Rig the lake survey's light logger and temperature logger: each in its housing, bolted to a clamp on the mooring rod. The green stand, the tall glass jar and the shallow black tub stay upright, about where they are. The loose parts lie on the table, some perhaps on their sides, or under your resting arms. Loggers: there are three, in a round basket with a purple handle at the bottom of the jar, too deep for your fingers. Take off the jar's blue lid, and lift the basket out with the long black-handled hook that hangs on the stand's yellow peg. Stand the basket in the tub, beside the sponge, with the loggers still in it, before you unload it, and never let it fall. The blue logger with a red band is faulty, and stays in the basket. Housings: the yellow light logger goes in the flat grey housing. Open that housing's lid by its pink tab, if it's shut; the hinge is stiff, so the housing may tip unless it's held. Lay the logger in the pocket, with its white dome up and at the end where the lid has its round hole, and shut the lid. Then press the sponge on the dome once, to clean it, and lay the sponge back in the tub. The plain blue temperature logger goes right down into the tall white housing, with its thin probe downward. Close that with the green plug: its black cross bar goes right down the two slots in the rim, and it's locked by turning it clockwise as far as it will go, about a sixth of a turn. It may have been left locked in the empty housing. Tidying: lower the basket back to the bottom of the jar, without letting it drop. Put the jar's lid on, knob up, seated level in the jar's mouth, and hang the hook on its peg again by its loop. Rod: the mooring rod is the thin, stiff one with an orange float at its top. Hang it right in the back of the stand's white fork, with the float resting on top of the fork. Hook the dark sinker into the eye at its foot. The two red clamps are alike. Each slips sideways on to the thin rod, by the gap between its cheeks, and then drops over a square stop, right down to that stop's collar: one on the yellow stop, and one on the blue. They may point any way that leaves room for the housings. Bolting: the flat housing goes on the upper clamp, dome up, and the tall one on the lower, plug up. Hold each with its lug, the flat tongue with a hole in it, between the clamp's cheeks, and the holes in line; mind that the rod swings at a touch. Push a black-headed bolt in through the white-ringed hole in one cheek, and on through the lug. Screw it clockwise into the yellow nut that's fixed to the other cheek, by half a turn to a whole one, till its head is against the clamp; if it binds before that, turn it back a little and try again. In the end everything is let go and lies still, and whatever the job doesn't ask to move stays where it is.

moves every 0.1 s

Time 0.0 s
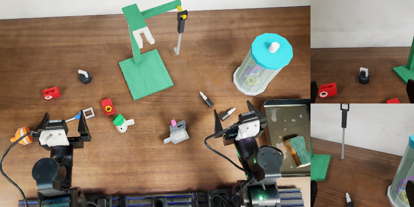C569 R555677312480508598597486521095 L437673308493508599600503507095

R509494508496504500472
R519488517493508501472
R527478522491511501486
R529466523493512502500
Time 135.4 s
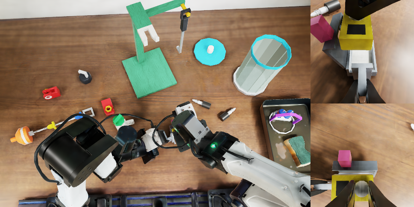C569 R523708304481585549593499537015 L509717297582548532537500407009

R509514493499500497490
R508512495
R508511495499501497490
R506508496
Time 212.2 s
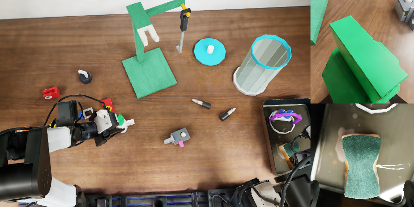C569 R616708279492597523595501530090 L471714310579553530534502406035

L500499500500500499466
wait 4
L499493506503500500490
L499486511506500500490
L499474514508500501490
L498463516510500501490
L498455517511500501490
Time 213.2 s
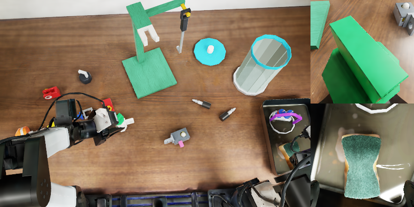C569 R616708279492597523595501530090 L471709310579553530534503406035

L498454516510500501490
L517454515504504504490
L535452518500507508490
L543458520498507509490
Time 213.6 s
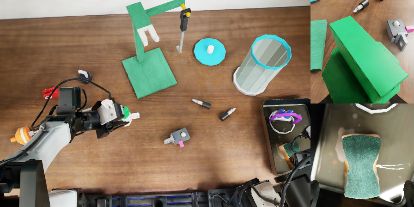C569 R616708279492597523595501530090 L478697312579557523525504403035

L539467521497502510490
L535476518495499510490
L535480520496496509490
L536483522498494509490
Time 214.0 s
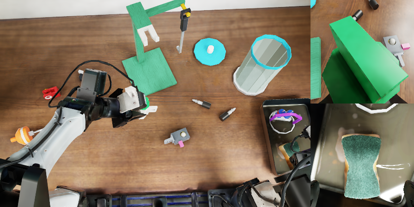C569 R616708279492597523595501530090 L492690315574565516519503402035

L537485522498493509490
L524488519499493506490
L525489521501491505490
L529490523502490504490
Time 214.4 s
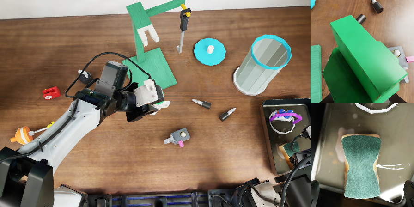C569 R616708279492597523595501530090 L502688318569570517521503402035

L540486525503490503490
L530487523503491502490
L530489524503489501490
L533491526504487500490
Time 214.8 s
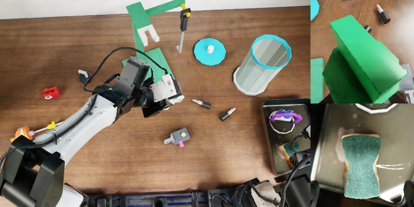C569 R616708279492597523595501530090 L513687322566572522526505404035

L541492527505486499490
L531492522504487499490
L530494523504486498490
L533495526504484497490
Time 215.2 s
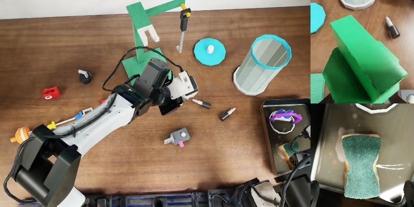C569 R616708279492597523595501530090 L524689326564571529534508406035

L540497527505483496490
L530497522503485496490
L529499523503484495490
L532499526504483493490
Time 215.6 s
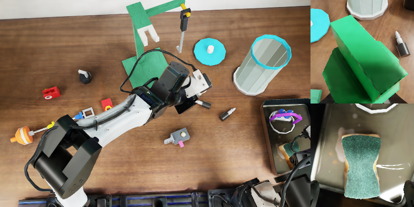C569 R616708279492597523595501530090 L534692330562568538544510411035

L539502527505482491490
L529501520503485493490
L527504520503484493490
L530504524504483491490
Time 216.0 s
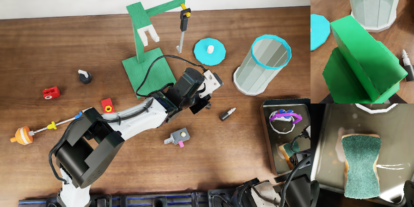C569 R616708279492597523595501530090 L545697334562563546554509416035

L536507526504482489490
L526506519502485491490
L524508519502484491490
L525505520503484490490
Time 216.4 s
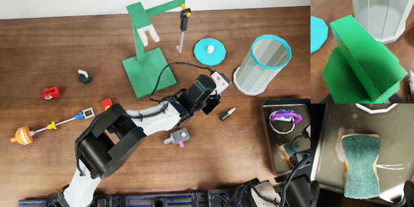C569 R616708279492597523595501530090 L554704337561558554563506423035

L526505520504485489490
L520505516502487491490
L512505513502490494490
L507501513502492495490
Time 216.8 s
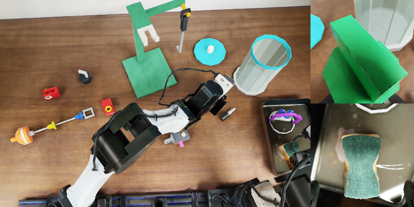C569 R616708279492597523595501530090 L558710339559555559570502428035

L506499511503494495490
L506498510503495496490
L505499508503496497490
L505499508503496497490
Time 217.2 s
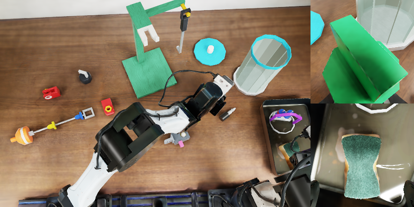C569 R616708279492597523595501530090 L559712340559554560571502429035

L505499508503496497490
L504501507502496497490
L504501507502496497490
L504498507502496497490
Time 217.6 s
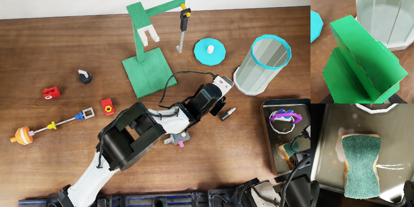C569 R616708279492597523595501530090 L559714340559553560571502429035

L503498506502496498490
L503497506502496498490
L502498506502496498490
L503497506501496498490
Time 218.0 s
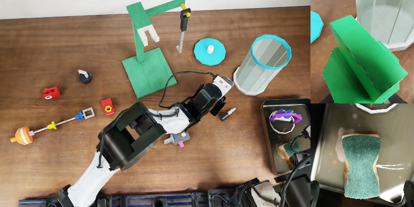C569 R616708279492597523595501530090 L559714340559553561571502429035

L503497506501496498490
L503497505501497499490
L502498503
L501498502
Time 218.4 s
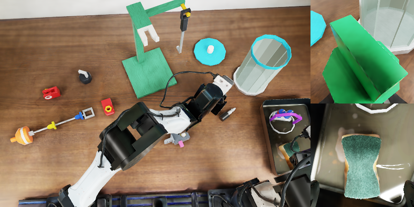C569 R616708279492597523595501530090 L560714341558552563573502431035

L501498501
L501498501
L501498501
L501498500
L501498500
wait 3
L500499500500500500520
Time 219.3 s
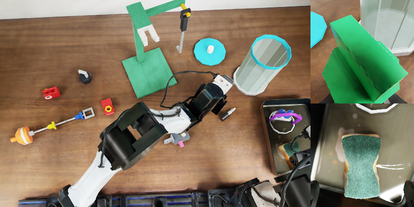C569 R616708279492597523595501530090 L560713342558552563573502432035

L500499500500500500520
L500499500500500500517
hold
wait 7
R488499509496503499495 L500493499501500499500
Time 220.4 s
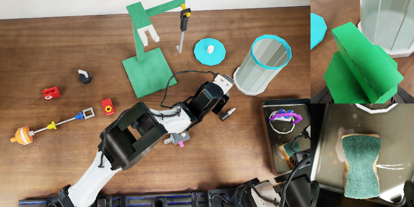C569 R616708279492597523595501530089 L560713342558552563573501432052

R477497517491505499495 L500485499502500498500
R466495521488508497490 L496482494
R461498516487512497492 L491478490
R461499512486515496495 L488474487
